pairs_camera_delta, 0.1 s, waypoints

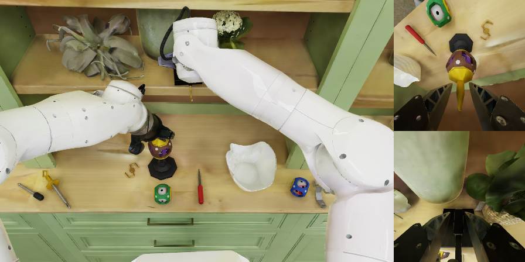R -27 -180 825, -8 -15 98, 99 -7 7, 32. L -116 7 933, 18 21 96, -92 -32 25, 33. Camera 909, 2 -65 -76

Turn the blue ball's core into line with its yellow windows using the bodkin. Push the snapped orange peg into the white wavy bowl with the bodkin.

R: position x=+2 y=+6 z=-22 rotation rx=-0.2 ry=-0.8 rz=+0.2 grip=+1 | L: position x=-7 y=-9 z=-32 rotation rx=-1.3 ry=-1.8 rz=-7.7 grip=+1
